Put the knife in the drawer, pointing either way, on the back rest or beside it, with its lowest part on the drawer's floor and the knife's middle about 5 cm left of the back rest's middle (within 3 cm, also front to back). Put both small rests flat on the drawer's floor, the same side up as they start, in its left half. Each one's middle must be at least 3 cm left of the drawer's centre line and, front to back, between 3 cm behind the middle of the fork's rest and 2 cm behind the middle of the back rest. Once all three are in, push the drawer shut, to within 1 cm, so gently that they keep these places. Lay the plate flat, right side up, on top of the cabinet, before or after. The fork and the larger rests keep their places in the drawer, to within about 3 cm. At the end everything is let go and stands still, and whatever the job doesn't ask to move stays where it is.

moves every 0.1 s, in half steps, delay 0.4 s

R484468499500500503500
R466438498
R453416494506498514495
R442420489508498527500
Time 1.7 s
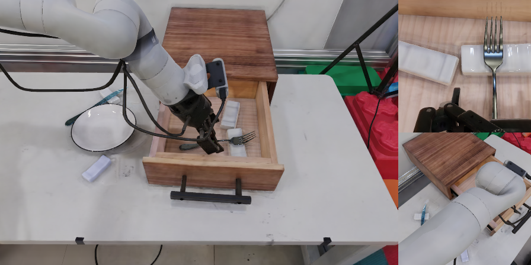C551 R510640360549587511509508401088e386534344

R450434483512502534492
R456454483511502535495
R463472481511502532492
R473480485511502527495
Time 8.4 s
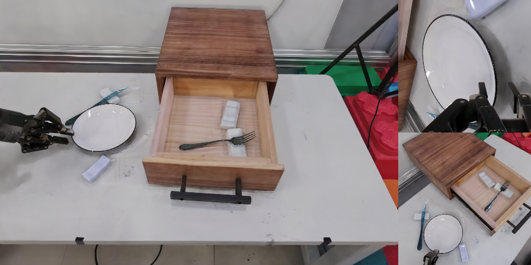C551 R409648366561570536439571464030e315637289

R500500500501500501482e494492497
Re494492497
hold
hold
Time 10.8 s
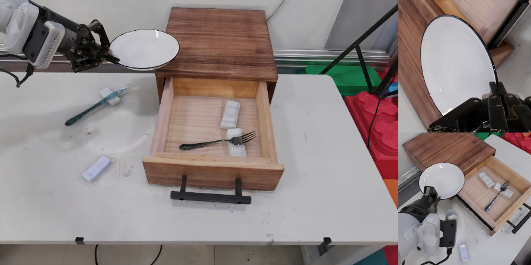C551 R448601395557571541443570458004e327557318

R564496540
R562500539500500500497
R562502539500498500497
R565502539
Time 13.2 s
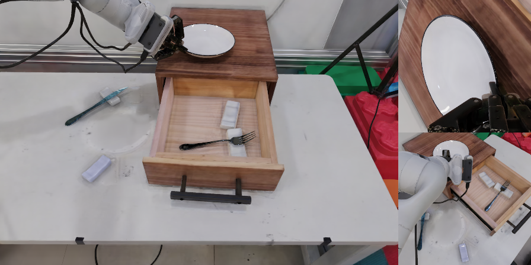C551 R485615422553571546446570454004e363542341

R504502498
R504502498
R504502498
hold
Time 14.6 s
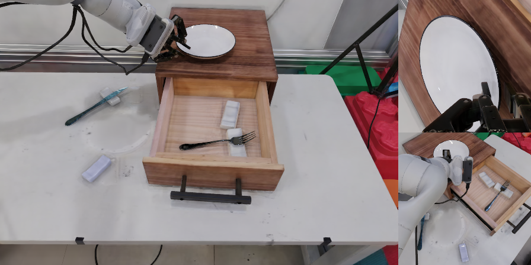C551 R485616422554571546446571454024e362543341

R475470480495516506500
R478470488497510503500
R474480490496512504500
R474490487495514506500
R466486487493516507500
R471490487495514506500
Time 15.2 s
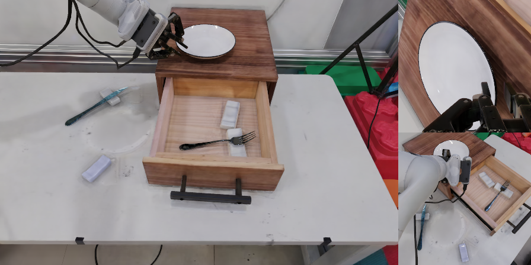C551 R483612419555573541441568457024e361544341

R466492490495516506500
R470500491496514507500
R460500493495516509500
R470500491496514507500
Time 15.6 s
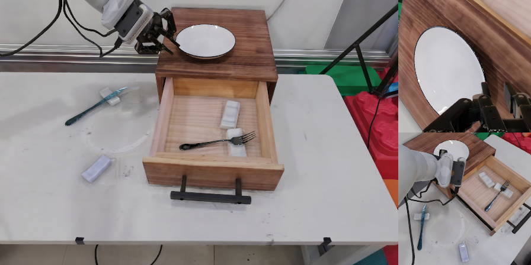C551 R476609416555578531431563464024e359546341

R459504491495518509500
R449510488493526513500
R457510493495518509500
R460514490496520510505
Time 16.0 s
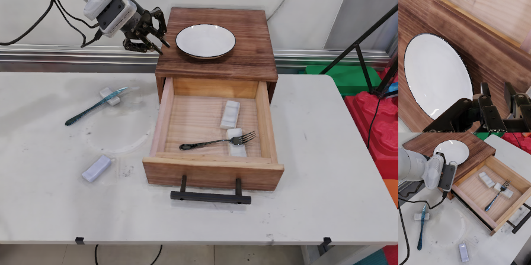C551 R469609414553582522424558471024e359547342

R446518485496530516505
R436524487495530517505
R439526486495532517500
R442530486498532517500
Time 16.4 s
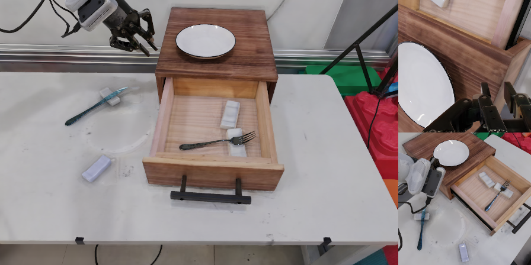C551 R459611411549586511415550483026e361549344

R442532486499532518500
R440536485499532518500
R442536486502530518500
R443538488503530517500
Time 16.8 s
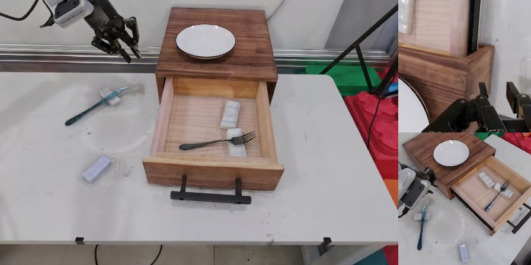C551 R448616409541591500409541501030e365549346

R442538486503532517500
R442542486503532517500
R442542486505532518500
R443542488506530517505
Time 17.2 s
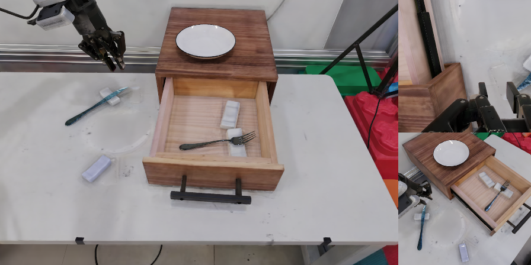C551 R436623406528596494407529524030e368550347

R446542488508530515505
R467526494506518508500e483494489
R474524495504516507500e485492489
R472524495506520508500
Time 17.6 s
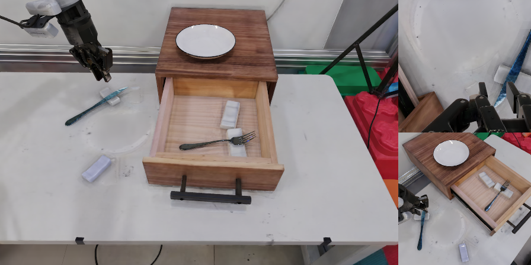C551 R424631403514599492413516546031e366551347

R470528494506520508500
R481518496504510504500
R490516499503508503500
R492518500504510504500
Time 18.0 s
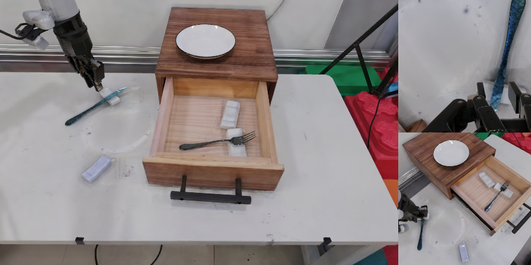C551 R418637402507600495420508560034e363551346

R492520500503508506500
R493518499502506504500
R494514500501506501500
R496514499501506501500
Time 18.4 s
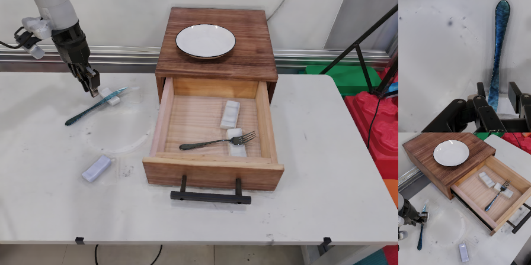C551 R415641402503600498426503567034e360553345

R493514499503506503500
R494514497503506503500
R496508499
R497504500
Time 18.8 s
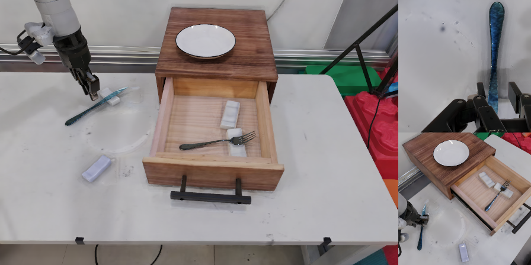C551 R414644402502600499428502569034e359553345

hold
hold
hold
R499516501
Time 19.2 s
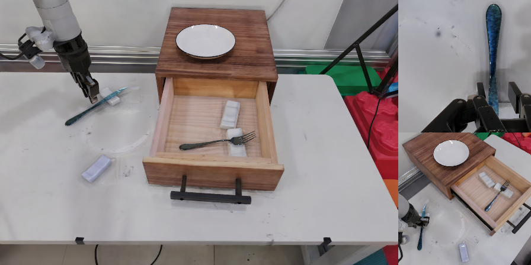C551 R413645401500600500430500571034e358554345

R500534500
R497540497
R497538497
R499534499
R500532497
R499520499499502501466
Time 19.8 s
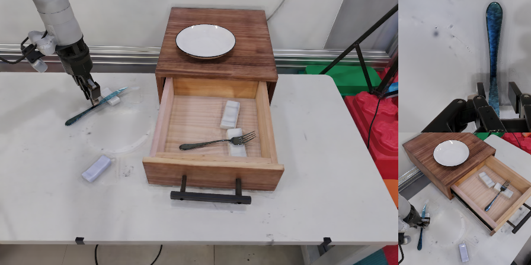C551 R413650401500600501430500572034e357556345

R499508499499502501466
R500500500500500500478
R500498500500500500490
R500500500500500500490
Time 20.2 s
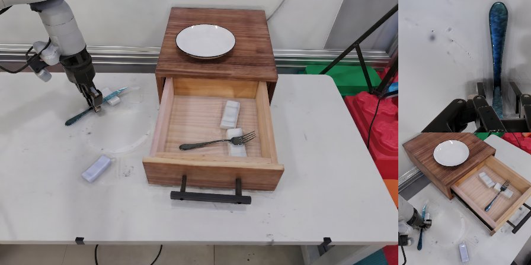C551 R413656401500600500430500572022e357558345

R500500500500500500490
R506472500
R508444500
R524410501503504500490
R537394499503508500490
R556394495506516503490
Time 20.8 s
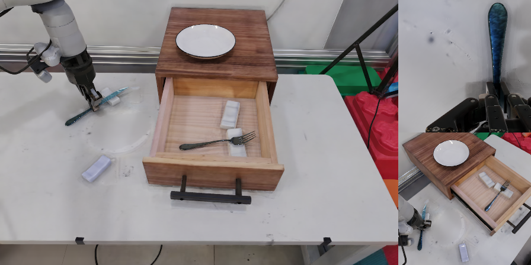C551 R413653401500600499430500572011e358556345

R568402492507520504490
R573424489507522504490
R570440489507522504490
R566458488507522504490
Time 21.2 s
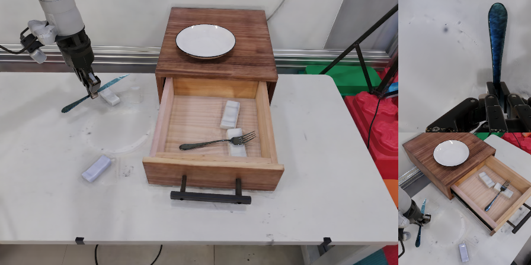C551 R419636400499600501434498575011e364549345

R565464489509522503490
R565470489507524501490
R566472488506524503490
R569476488507524504490e546468491
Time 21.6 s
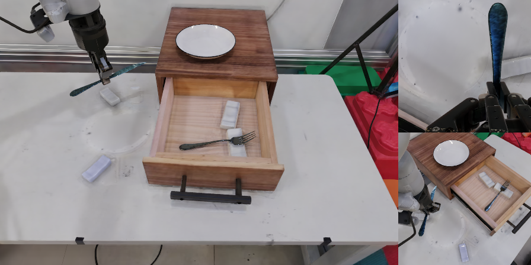C551 R433624398497600506447493584011e374541345

R570478489509524503490e545468490
R569480491507522501490
R568484489507522501490
R570488489508524500490
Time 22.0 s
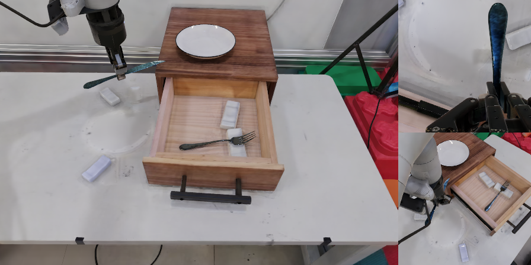C551 R446619396497599511462488592011e382536344

R572490491508524500490
R570492492507522501490
R572496491507522501490
R573498492508522500490
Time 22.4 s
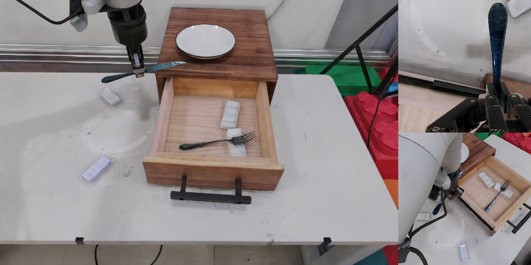C551 R460615394499598517478483596011e391532343

R572500493508524500490
R570502492508524500490
R572504491507522498490
R572510491507522498490
